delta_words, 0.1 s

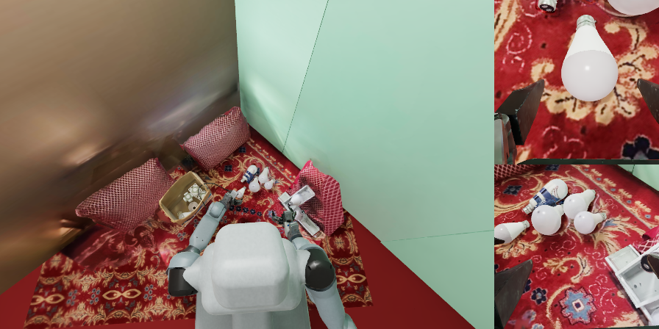R 193 1260 265, -19 60 78, 97 2 23, 101. L -77 1436 394, 37 77 51, 81 0 -58, 81. Camera 1484, -1 91 41, 100 1 0

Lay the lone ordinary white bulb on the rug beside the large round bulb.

L left 7 up 46 near 10 tipaway 0 open 20
